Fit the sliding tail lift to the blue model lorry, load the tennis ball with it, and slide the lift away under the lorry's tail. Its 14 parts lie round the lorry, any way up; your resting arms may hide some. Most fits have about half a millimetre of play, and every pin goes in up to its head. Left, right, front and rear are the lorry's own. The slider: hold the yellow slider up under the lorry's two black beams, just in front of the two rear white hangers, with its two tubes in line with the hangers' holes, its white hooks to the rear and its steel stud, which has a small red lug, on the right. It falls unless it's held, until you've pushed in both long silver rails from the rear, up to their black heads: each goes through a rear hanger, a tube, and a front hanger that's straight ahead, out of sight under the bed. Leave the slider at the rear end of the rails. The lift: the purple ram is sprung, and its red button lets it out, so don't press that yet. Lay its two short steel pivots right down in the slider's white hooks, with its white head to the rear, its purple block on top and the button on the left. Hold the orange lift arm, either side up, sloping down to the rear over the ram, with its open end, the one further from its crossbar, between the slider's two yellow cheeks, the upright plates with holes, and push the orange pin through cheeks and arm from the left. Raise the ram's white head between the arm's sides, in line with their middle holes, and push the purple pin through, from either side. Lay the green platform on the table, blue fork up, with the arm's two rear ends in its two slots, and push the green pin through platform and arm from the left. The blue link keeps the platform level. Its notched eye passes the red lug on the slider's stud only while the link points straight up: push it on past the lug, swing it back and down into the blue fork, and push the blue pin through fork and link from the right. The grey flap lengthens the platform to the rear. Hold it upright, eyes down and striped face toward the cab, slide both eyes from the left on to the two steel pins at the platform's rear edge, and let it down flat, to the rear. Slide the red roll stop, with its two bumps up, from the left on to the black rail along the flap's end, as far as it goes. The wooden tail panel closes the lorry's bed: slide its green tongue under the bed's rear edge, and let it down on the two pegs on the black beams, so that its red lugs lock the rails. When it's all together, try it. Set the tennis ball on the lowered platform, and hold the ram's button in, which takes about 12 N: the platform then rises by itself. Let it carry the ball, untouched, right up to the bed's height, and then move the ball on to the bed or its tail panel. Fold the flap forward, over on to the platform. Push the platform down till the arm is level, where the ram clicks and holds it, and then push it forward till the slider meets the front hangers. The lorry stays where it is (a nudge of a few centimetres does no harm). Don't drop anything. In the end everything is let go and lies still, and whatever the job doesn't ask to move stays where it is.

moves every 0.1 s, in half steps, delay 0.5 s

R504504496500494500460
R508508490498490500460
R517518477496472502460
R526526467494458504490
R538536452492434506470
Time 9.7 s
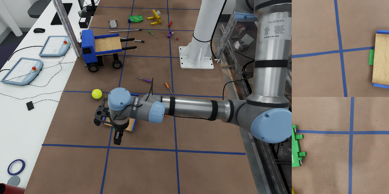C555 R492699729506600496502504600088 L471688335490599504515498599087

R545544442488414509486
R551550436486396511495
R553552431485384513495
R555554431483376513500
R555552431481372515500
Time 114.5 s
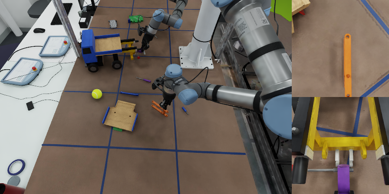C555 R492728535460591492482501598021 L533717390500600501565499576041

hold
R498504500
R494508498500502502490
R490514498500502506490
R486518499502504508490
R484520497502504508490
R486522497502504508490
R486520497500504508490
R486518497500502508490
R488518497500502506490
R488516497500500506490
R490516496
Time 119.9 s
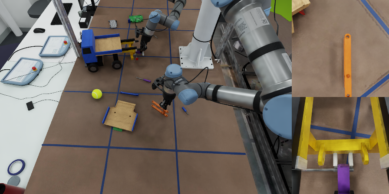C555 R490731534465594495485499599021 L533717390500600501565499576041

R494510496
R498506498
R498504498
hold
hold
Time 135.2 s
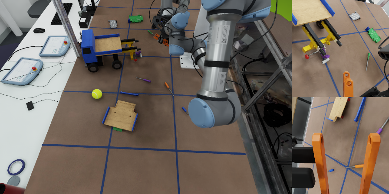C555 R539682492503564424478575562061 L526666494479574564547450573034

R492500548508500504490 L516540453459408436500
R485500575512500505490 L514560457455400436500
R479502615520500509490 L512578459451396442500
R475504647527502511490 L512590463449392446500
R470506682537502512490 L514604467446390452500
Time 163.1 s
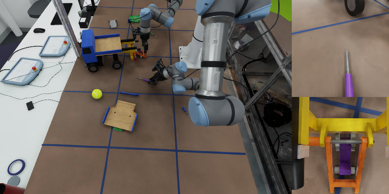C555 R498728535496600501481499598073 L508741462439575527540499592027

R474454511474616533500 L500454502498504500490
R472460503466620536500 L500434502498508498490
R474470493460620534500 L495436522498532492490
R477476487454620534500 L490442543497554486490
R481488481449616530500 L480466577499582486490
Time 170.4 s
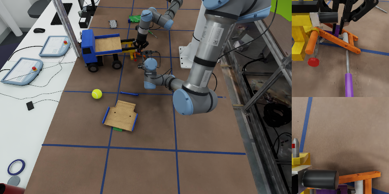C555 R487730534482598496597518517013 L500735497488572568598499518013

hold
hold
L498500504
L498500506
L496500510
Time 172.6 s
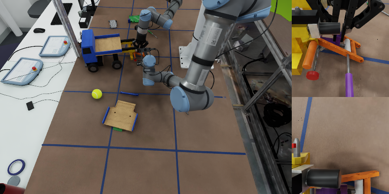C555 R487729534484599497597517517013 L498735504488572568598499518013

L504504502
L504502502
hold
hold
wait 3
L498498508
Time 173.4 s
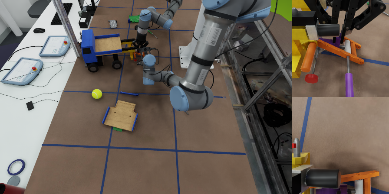C555 R487730534484599497597516517013 L498735505488573568598499518013

L497498516
L497498516498498500490
L497498520
L497500520496500500490
L497498522
L497498520496504500490
L497498520
L497498518
L495498518
L493498518
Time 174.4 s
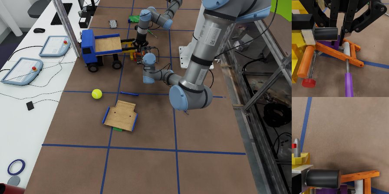C555 R487730534484599497597516517013 L498735508488573567598499518013

L493498516
L493498514
L493498512502498500490
L493498512
L492500510
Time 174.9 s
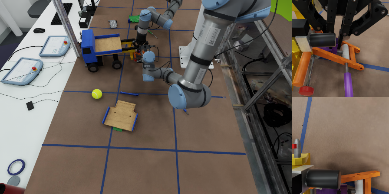C555 R487730534484599497597517517013 L498735510489574566599499517013

L494500510498502500490
L494500510496508500490
L496500510494512500490
L496500508496514500490
L494500504498506500490
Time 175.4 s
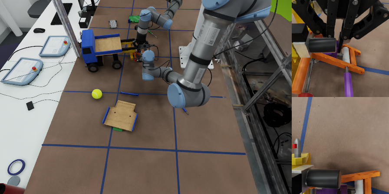C555 R487730534484599497597517517013 L497735513489574566599499517013

L494500504500498500490
L492500504500488502490
L492500506500484502490
L492500506498488502490
L494500506496494500490
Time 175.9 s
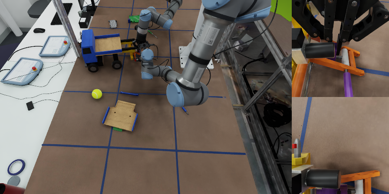C555 R487730534484599497597516517013 L497735514492575565599499513013

L494500506496502500490
L496500504496510500490
L496500504498510500490
L494498500498508500490
L494498500
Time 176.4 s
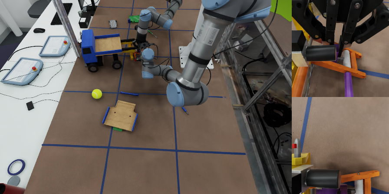C555 R487730534484599497597516517013 L497735515489575565599500517013

L496498500
L496498500
L496498500
L496498500
L496498500
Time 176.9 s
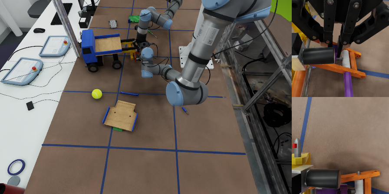C555 R487730534484599497597516517013 L497736516491577564599500514013

R500500498500500500520 L496498500500500500520
R500500498500500500520 L496498500500500500520
R500500498500500500520 L496498500500500500520
R500500498500500500520 L496498500500500500520
R500500498500500500511 L494498498500500500515
L494498498
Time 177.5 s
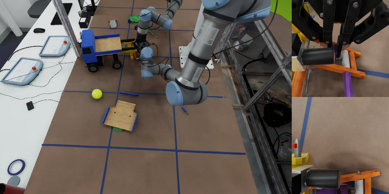C555 R487730534484599497597516517013 L497736516492577564599500513013

L494498496
L494498496
L494498498
L498500498
hold
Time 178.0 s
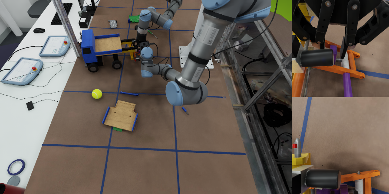C555 R487730534484599497597516517033 L497736516492577564599499513033

hold
hold
hold
L502496496
L502490492
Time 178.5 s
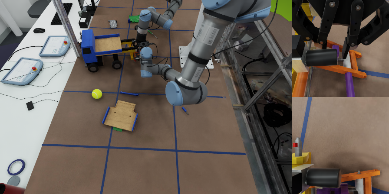C555 R487730534484599497597516517033 L496735516492577564599500513033

L505474480
L504458468
L506450460
L506446456
L504454462
L505462470
L503474480
L501484488
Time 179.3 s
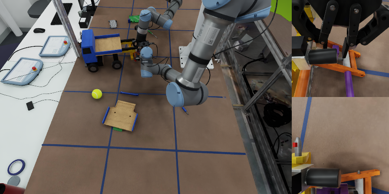C555 R487730534484599497597516517033 L496734514492577564599500513033

L500490494
L500494496
R502490502
R502478502
R508450504
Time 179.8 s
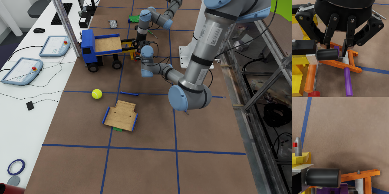C555 R487730534484599497597516517033 L497727509492577564599500513033

R510426506
R517404513502496500500
R521390523502492500500
R527384559506480498500
R532382593510468498500
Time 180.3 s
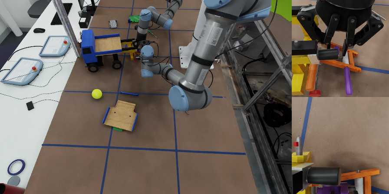C555 R487729533484599497597516517033 L497726508492577564599500513033

R525398641514450497500
R516416679518438497500
R498448708522422495500
R483472727524412495500
R465494734526400493500
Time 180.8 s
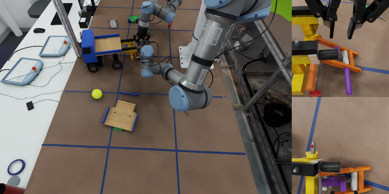C555 R490715536484599497596516521033 L497726508492577564599500513033

R453510736528392491500
R445520731527382487500
R438526725527376485500
R436530715523370483500
R434532707521366481500
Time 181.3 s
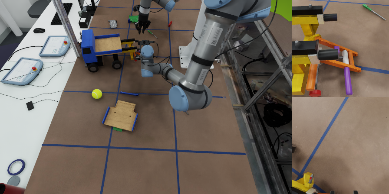C555 R491704562486599502584511553033 L497726508492577564599500513033

R435532697519364479500
R435530689517364479500
R436528681513362479500
R436528677509362480500
R438528675505360480500
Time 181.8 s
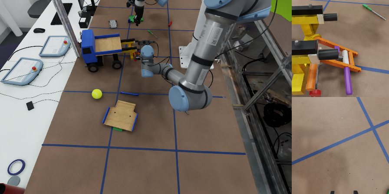C555 R484706593489599508544498590033 L497726508492577564599500513033

R438528673503360480500
R440528677499360480500
R440528681497360480500
R443530685495364482500
R445532689491368484500
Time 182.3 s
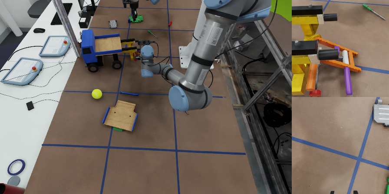C555 R473711624493599511467488594033 L497726508492577564599500513033

R448532681491382488500
R454532672490396490500
R465528646492418494500
R472524623492436496500
R479520597494454498500
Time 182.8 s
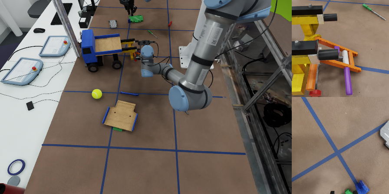C555 R464715650497600507413494549033 L497726508492577564599500513033

R484516577496466498500
R490510553496478498500
R494506532498488500500
R497502518498494500500
R498500510
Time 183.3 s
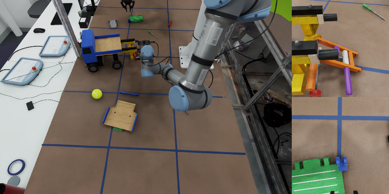C555 R457720673499600502400499500033 L497726508492577564599500513033

R498500506
R500500504
hold
hold
hold
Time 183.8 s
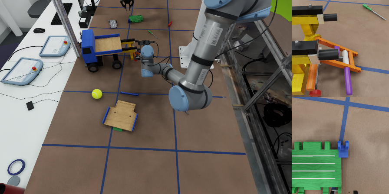C555 R456722681500600500401500488033 L497726508492577564599500513033

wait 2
R502502492500500500510
R501504482500500500510
R504506458500500500510
R507510434500500500510
R510512407
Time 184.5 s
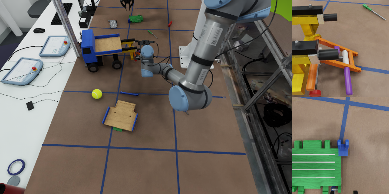C555 R456722681500600500401500488033 L497726508492577564599500513033

R511514387
R511526393
R509536403
R507550432
R504558454
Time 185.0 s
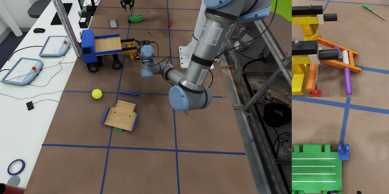C555 R456722678500600500401500488043 L497726508492577564599500513033

R503566474
R501568484
R500560490
R500550492
R500534494
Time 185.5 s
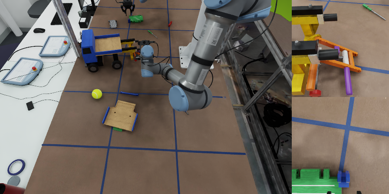C555 R458727664500600500401500488043 L497726508492577564599500513033

R500520494
R500510494
R500506494
R498502494
R498502494
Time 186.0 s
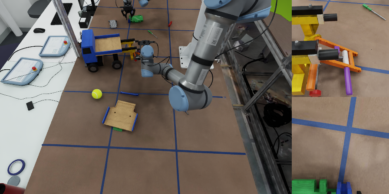C555 R458735662500600500401500488043 L497726508492577564599500513033

R498500496
hold
hold
hold
hold
R500500500500500498460
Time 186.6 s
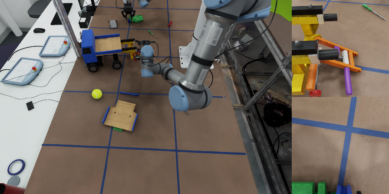C555 R458738662500600500401500488043 L497726508492577564599500513033

R500500500500500498460
R502500500500500498460
hold
R500500502500500500472
R500500502500500500476
R500500502500500500476
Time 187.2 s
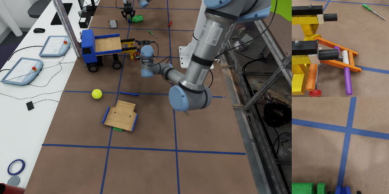C555 R458738661500600500401500488043 L497726508492577564599500513033

R500500502500500500476
hold
hold
hold
hold
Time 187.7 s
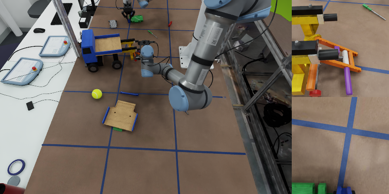C555 R458738661501600500401501488024 L497726508492577564599500513033

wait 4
R500490500
R500480500
R500456498502502500490
R500436496502504500490
R513426477502518502490
R524424457504532502490
R546430418504548502490
R565438385506560502490
R587452348506568502490
R600460323506572502490
R609470307504572504490
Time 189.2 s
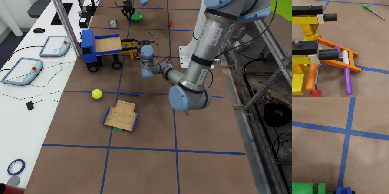C555 R459731661500600500400500490024 L497726508492577564599500513033

R613478298504572504490
R614486292502572504490
R614490288500570504490
R614496286500570504490
R612500287498570504490
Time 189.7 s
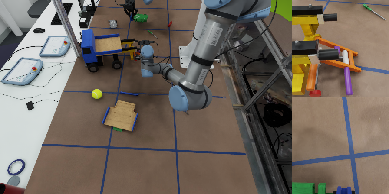C555 R467723646500600503402499517024 L497726508492577564599500513033

R612506285498570504490
R610510285496572504490
R606516285496574502490
R602520287494576502490
R589526302494574502490
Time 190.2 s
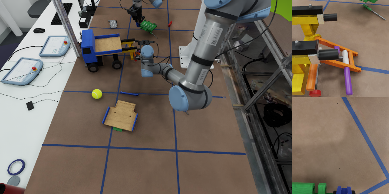C555 R485721613499600505417497555024 L497726508492577564599500513033

R577534316494574500490
R553542349494568500490
R534546374494564500490
R508552412494548500490
R487556441496534500490
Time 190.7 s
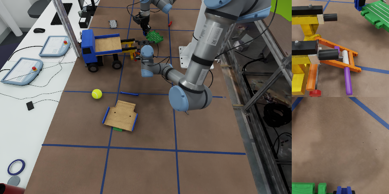C555 R501723581499600504444496583024 L497726508492577564599500513033

R480550463498520500490
R477542477498510498490
R483528485
R489516488
R494508492
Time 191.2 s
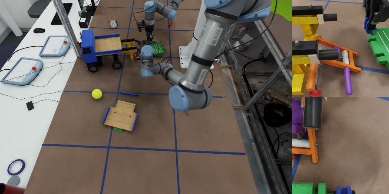C555 R508729560500600501475499597024 L497726508492577564599500513033

R498502494
R500500496
hold
hold
hold
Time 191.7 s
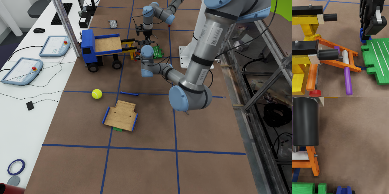C555 R505735557500600501481500598024 L497726508492577564599500513033

hold
R496502500500500502490
R494506500
R488510501500498504490
R486514499
R484512499
R484510497
R484508497
R482506497
